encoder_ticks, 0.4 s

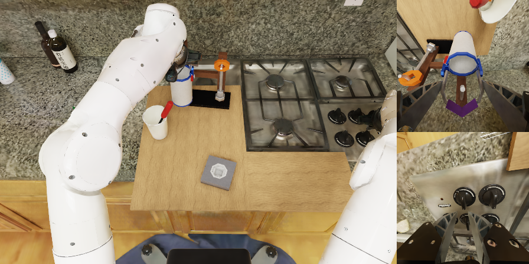R joints 30 -64 -113 -41 -34 -46 -36, 567 -562 81, 29 -20 -94, 17 97 -15, 24. L joints -41 -86 53 -46 7 -54 -31, 682 94 274, 59 -1 -81, 6 100 3, 73. Camera -3 -2 877, 57 4 -82, 3 -100 -3
2388,1324,758,1580,1656,1525,1640,24,1576,1073,2646,1519,2124,1439,1699,73

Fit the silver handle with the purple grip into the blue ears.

2388,1324,758,1580,1656,1525,1640,25,1598,1067,2647,1534,2139,1444,1711,70
